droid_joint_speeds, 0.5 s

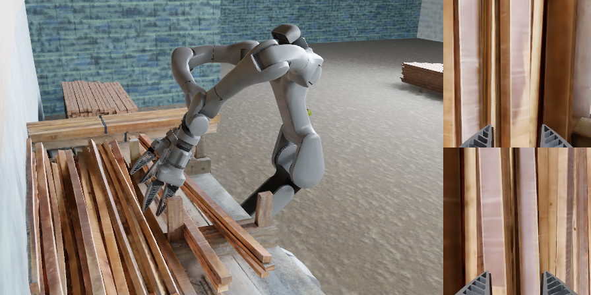R joints 21 -26 -115 -118 86 -65 -57, 450 -39 177, 77 4 -63, 63 -3 77, 46. L joints -50 43 145 -115 -54 41 -4, 460 225 160, 48 -1 -88, -88 -1 -48, 42. Base. Camera 760 1645 908, -34 -88 -34, -93 36 0

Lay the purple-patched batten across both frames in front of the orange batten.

[0.03, 0.03, -0.04, 0.02, 0.01, 0.05, 0.00, 0.61, 0.01, 0.00, 0.01, 0.02, 0.01, -0.02, -0.01, 0.64, 0.000, 0.000, 0.000]
